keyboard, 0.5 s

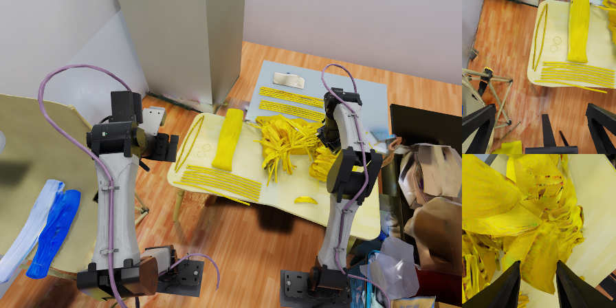R 386 807 503, 26 96 -8, 41 -19 -89, 35. L -189 603 378, 7 87 48, 99 0 -14, 90. Camera 919, 2 86 51, 100 -2 0

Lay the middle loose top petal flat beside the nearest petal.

R> a4 f37 s113 i3 e5 j2 x11
